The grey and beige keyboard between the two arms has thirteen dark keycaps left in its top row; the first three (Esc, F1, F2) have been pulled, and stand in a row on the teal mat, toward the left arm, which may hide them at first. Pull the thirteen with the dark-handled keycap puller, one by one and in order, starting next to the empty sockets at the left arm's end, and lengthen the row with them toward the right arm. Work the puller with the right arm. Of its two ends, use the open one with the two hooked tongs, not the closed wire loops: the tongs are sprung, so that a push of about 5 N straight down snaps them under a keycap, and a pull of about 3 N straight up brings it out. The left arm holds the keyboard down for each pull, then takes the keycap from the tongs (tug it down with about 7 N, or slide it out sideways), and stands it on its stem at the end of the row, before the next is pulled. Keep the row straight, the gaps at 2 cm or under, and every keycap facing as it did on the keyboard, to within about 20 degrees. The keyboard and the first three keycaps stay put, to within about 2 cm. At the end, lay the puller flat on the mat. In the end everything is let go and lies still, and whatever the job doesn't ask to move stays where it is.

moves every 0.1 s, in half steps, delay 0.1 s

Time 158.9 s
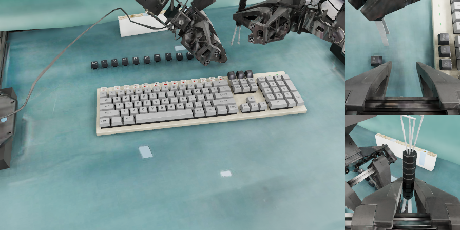C548 R535590408423513562563501578011 L531614397573567512515501401032

R488502451 L491472417498500494500
R489502453 L491474417
R488502451 L491474417
R489500453 L491480417
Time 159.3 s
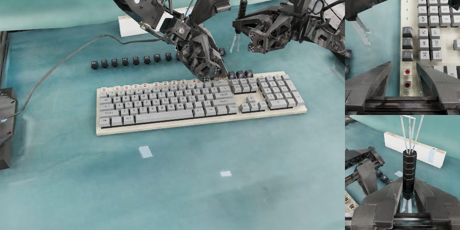C548 R534590401423513562563501578011 L529613383574566511514501401032

R489502455 L493486423
R490502459 L493490433497496497500
R493500467 L493490448497496497500
R496500478 L497486468496496495500
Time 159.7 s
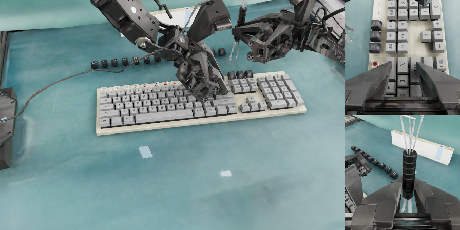C548 R532590394423513562563501578011 L528613370574566512514502401032

R495504476 L498488486496496495500
R492506473 L502490499
R491506469 L502492499
R495506474 L500496500
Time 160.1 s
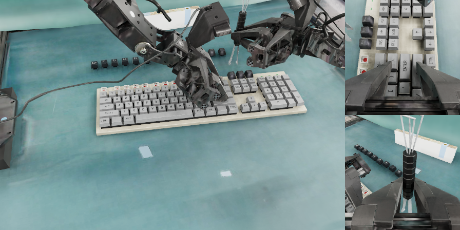C548 R532591390423513562563501578011 L528614367574566512516500401032

R495504481 L502496499
R497506488 L500504500
R498508492 L499510502
R498510492 L497516503
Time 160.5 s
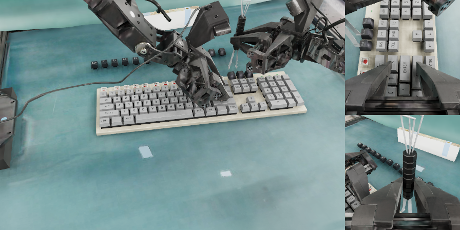C548 R531592388423513562563500578011 L528614367575565512516500401032

R498510492 L495516504
R498506492 L495512504
R498502494 L493514504
R498500492 L492514502
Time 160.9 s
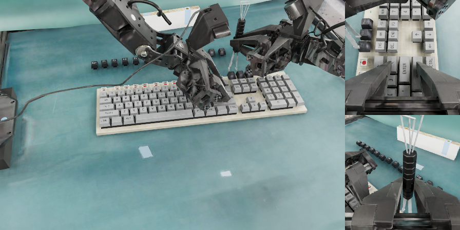C548 R531593388423513562563499578011 L529614367576564512515500401032

R498500494 L492512502
R498500494 L490514503
R499500496 L490514503
L493510504
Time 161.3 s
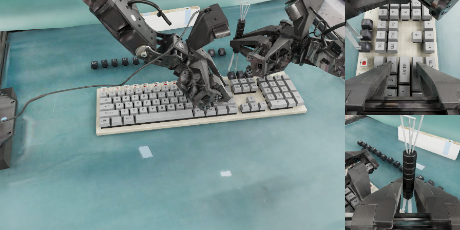C548 R531593387423513562562500578011 L529614367576564512515500401032

L493510504
L492510502
L491510505
L493510504
R499504498 L493510504
R499506498 L493510504
R500510500 L491512505
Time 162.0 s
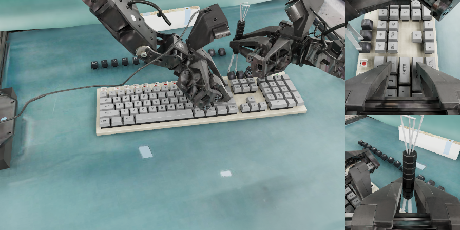C548 R531594387422513562562500578011 L529614367576564512515500401032

R502516499 L491512505
R501520502 L492512502
R500524500 L492512502
R500526500 L492512502
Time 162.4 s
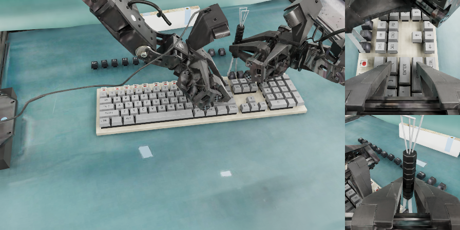C548 R531596387422513562562500578011 L529614367576563512515500401032

R502528501 L492512502
R502518501 L491512505
R502512501 L492512502
R503494503 L492512502
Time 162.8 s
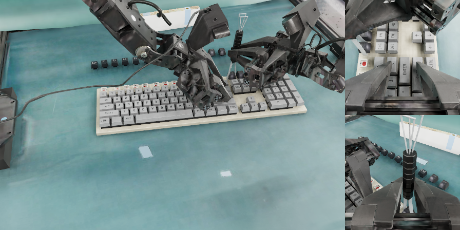C548 R531599387422511562562501578011 L529614367576563512515500401032

R503476503 L492512502
R503460503 L492512502
R504446505 L490512503
R508450512 L490502503
